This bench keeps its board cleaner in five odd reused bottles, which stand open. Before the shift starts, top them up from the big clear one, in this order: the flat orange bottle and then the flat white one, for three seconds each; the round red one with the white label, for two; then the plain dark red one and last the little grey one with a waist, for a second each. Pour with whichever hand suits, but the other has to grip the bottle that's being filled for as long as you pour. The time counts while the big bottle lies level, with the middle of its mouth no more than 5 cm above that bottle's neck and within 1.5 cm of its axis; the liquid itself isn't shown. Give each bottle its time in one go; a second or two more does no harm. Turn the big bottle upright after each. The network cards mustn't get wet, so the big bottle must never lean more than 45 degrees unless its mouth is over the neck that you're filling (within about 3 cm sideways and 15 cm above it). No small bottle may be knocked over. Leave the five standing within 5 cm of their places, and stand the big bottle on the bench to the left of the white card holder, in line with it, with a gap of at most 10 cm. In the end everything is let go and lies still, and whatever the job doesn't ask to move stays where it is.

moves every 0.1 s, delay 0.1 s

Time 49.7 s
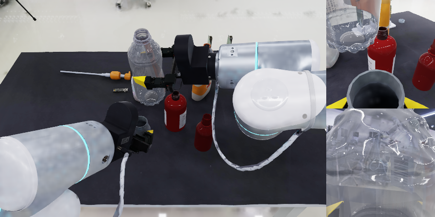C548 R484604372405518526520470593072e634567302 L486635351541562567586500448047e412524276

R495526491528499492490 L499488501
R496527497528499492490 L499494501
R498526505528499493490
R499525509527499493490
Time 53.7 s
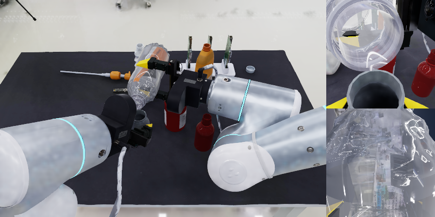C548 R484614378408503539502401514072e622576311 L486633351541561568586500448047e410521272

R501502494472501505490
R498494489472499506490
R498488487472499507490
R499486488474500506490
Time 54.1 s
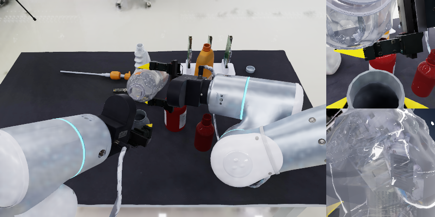C548 R483617375407513535511420559072e626573309 L486633351541561568586500448047e410521272

R499484487476500505490
R499479487478500505490 L500505500
R499477488478500505490 L500510500
R499477493478500505490 L500525499
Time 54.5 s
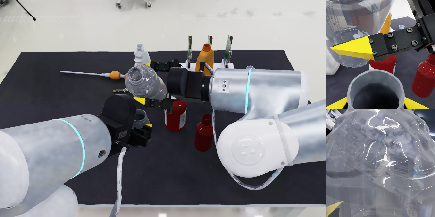C548 R483614370407519530516445582072e629569306 L485633351541561568586500448047e411523274

R500477497479500505490 L501536499
R503477505479500506490 L501550498
R505478510478501506490 L501557498
R507480515481502505490 L500552498497500501490
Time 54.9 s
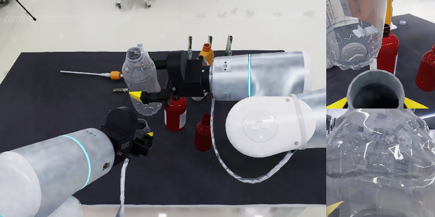C548 R482609369405522521518483597072e634567303 L485647352541559569586500449047e417532286

R506481515485501504490 L500543497497500501490
R505485512490501503490 L501527498
R505489511494501503490 L502519498
R503494505497500501490 L501510499
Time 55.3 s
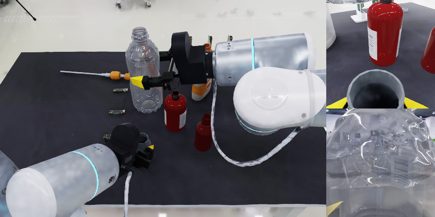C548 R483604372404522518519499598072e636567301 L485658351540561568586500449047e421541295

R502497503 L501507499
L501503500500500500529
L501502500500500500529
L501501500500500500524
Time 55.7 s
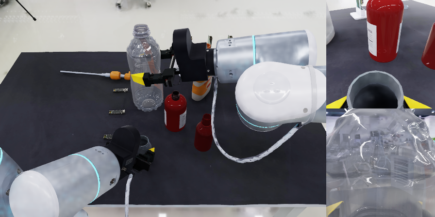C548 R483604373404521518519501598072e637568301 L485660351540562568586500449061e422543296

L501500500500500500505
R501498501
hold
hold
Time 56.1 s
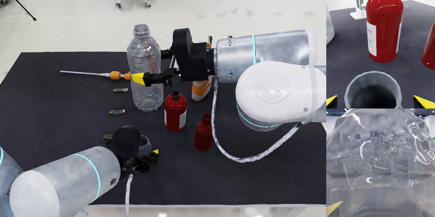C548 R483603373404522518519501598072e637568301 L485660351540562568586500449075e422543296

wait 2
L499499499
L499498497
L496493492
L493489487
L486479478
L482472470
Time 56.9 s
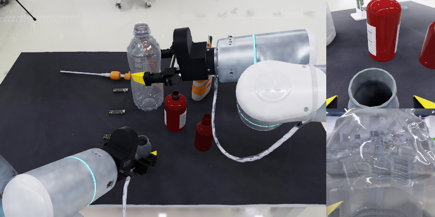C548 R483603373404521518519501598072e637568301 L484657347540562568586500449075e421540294

L481471471
L484474475
L489467491499502501489
L494460504497504502489
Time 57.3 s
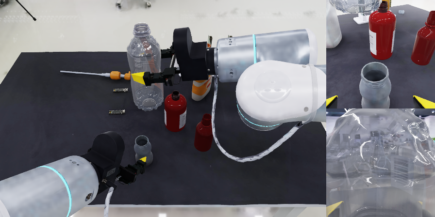C548 R483603373404521518519501598072e637568301 L478648337540564566585500448073e412530283

L495437520499505502494
L497423526500506502500
L495410533502507500500
L494408533502509499500
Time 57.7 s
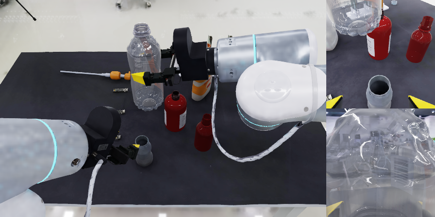C548 R483603373404521518519501598072e637568301 L476633341541573554579501439065e393518258

L489408535503510497500
L486411535505512495500
L488418535507513490500
L490425533508514487500
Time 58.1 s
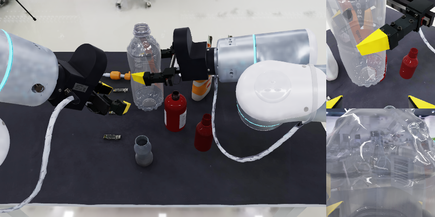C548 R483603373404521518519501598072e637568301 L473600354554570545563501423065e372520239

L500437528509514485500
L507442527510513483500
L514457519508511485500
L515465515507509487500
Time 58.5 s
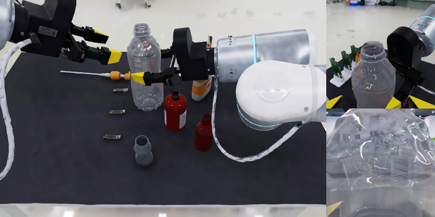C548 R483603373404521518519501598072e637568301 L475578364576551540547500412065e366524239

L514478510504507492500
L511487507502504495500
L505494505502502498500
L502499501
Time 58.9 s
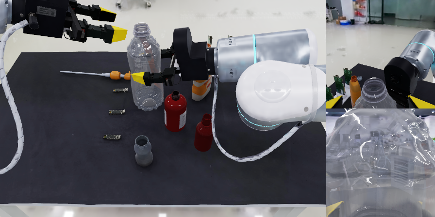C548 R483603373404521518519501598072e637568301 L478572367583542537541500409065e366525242

hold
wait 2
L503502502
L506504504
L515508508
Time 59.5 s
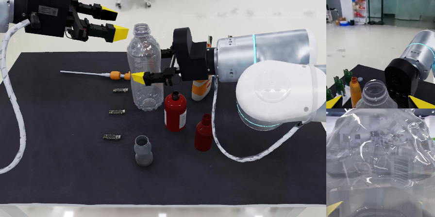C548 R483603373404521518519501598072e637568301 L479572368583542537541501409065e366525244

L522511511
L527514510
L528514509
L521511506
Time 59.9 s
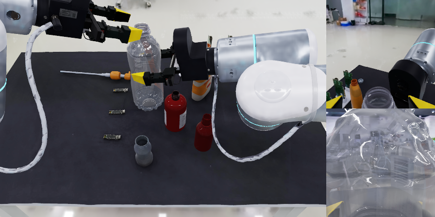C548 R483603373404521518519501598072e637568301 L486575372582542538541501409065e369525251

L515507504
L508504503
L504502502
L502501501499500500460
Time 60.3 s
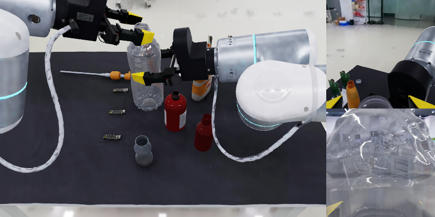C548 R483603373404521518519501598072e637568301 L492578374583542537540501409065e372526257

L500500501500500500460
L500500501500500500460
L500500500500500500469
L500500500500500500472
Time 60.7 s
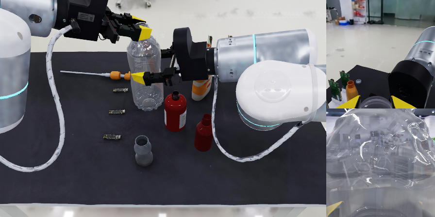C548 R483603373404521518519501598072e637568301 L491578374583542537541500409028e372526257

L500500499500500500473
L500500499500500500473
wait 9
R500500500500500500514
R500500500500500500514
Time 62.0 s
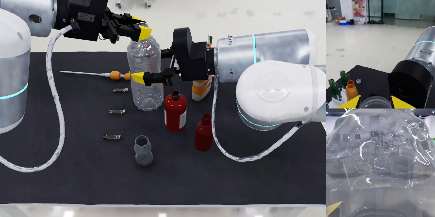C548 R483603373404522518519501598073e637568301 L491578374583542537541500409028e372526257

R500500500500500500511
L500499502
L500498502
L499498501
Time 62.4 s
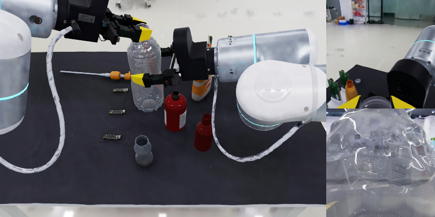C548 R483603373404521518519501598084e637568301 L492578374583543537541500409028e372526257

L500499501
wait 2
R501500499
R503500499
R507499498
R511499497
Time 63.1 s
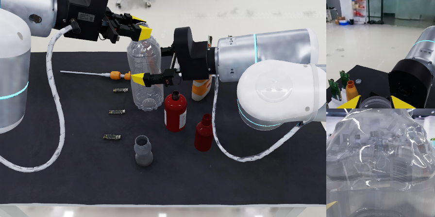C548 R484603373404521518519501598084e638568301 L492578374583542537541500409028e372526257

R518497496
R523496496
R531494495
R537493494
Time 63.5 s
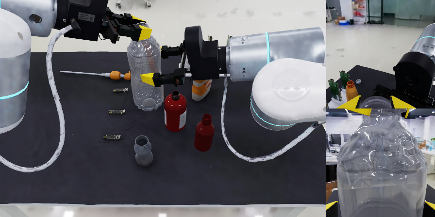C548 R492601371404522517518501598084e645568296 L492578374583542537541500409028e372527257

R539492495 L501498505
R539492496 L502496510
R530494497 L505490524
R521496498 L507486535500499500490
